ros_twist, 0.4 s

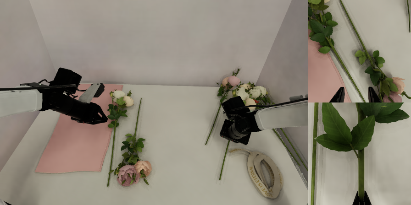R 382 -304 39, 49 -14 -86, -41 -91 -8, 4. L 353 207 153, 35 -55 -76, -45 -81 37, 32. Camera -156 16 691, 75 0 -66, 1 -100 1

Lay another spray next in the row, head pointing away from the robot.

right_twist: {linear: {x: 0.004, y: 0.011, z: 0.048}, angular: {x: -0.01, y: -0.04, z: 0.01}}
right_gripper: {position: 0.000}
left_twist: {linear: {x: 0.001, y: 0.000, z: 0.000}, angular: {x: 0.00, y: -0.01, z: 0.00}}
left_gripper: {position: 0.033}
